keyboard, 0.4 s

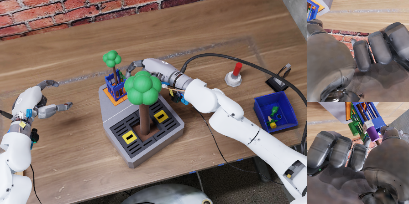R -78 931 550, -75 65 -14, 11 -8 -99, 30, tips -58 -145 230, -55 -183 231, -26 -148 133, -5 -150 127, 11 -158 120. L -296 941 497, 46 82 35, -61 0 80, 73, tips -84 127 218, -83 213 217, -34 149 119, -15 153 120, 4 157 115. Camera 1112, 0 89 46, 100 0 0

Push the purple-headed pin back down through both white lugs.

R> d27 r21 w4 z2 L> z2
